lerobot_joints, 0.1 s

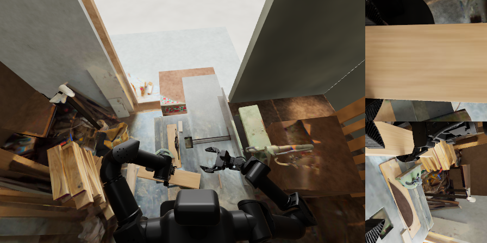R joints 14 -58 -4 -145 -46 40 27, 349 -91 182, 37 80 -47, 91 -42 0, 105. L joints -116 23 -138 -130 -105 -48 4, 287 133 16, 0 0 -100, 97 -26 0, 98. Camera 65 43 1181, 49 -3 -87, -8 -100 -1
{"right_j1.pos": 14.4, "right_j2.pos": -58.0, "right_j3.pos": -4.4, "right_j4.pos": -144.7, "right_j5.pos": -46.4, "right_j6.pos": 39.8, "right_j7.pos": 26.7, "right_grip.pos": 100, "left_j1.pos": -116.3, "left_j2.pos": 23.4, "left_j3.pos": -138.2, "left_j4.pos": -129.6, "left_j5.pos": -105.1, "left_j6.pos": -47.7, "left_j7.pos": 3.8, "left_grip.pos": 93}

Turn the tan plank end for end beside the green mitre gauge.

{"right_j1.pos": 14.4, "right_j2.pos": -58.0, "right_j3.pos": -4.4, "right_j4.pos": -144.7, "right_j5.pos": -46.4, "right_j6.pos": 39.8, "right_j7.pos": 26.7, "right_grip.pos": 100, "left_j1.pos": -114.6, "left_j2.pos": 22.8, "left_j3.pos": -138.6, "left_j4.pos": -128.6, "left_j5.pos": -105.7, "left_j6.pos": -47.4, "left_j7.pos": 3.2, "left_grip.pos": 58}
